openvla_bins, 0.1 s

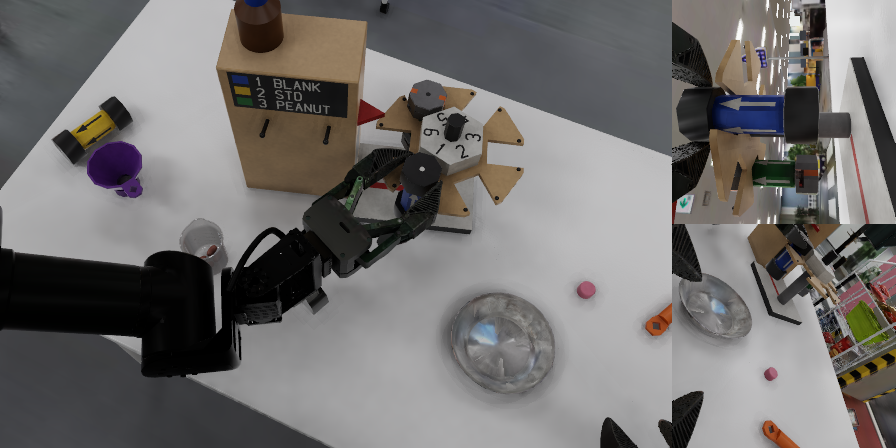R 325 209 715, -30 -61 73, 85 18 50, 94. L 108 -67 771, 76 -58 28, -65 -69 33, 49. Camera 826, 0 -44 -90

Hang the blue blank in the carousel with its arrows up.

128 128 128 128 128 128 255 134 130 128 128 122 117 102
